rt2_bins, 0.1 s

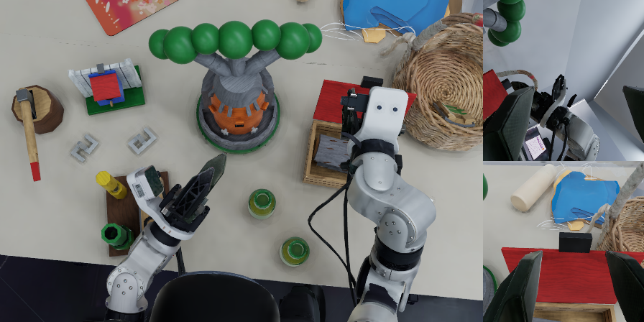R 389 -181 181, 90 -7 -42, -8 -100 -1, 48. L 259 36 220, 69 -52 50, -50 15 85, 68. Camera 96 -14 917, 24 2 -97, 7 -100 0

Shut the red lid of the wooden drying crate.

0 134 128 125 130 129 129 107 128 128 128 128 128 128 41
